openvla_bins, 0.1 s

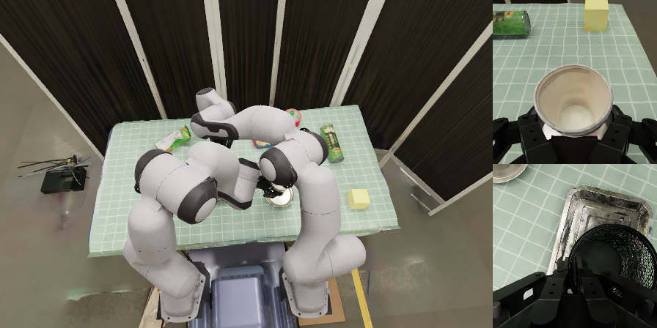R -105 -39 1297, 17 74 65, -87 42 -25, 6. L 142 97 1242, 77 26 58, 8 86 -50, 64. Camera 1234, -1 -50 -86

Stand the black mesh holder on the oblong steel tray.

126 129 128 128 128 128 1 130 128 130 128 128 128 192
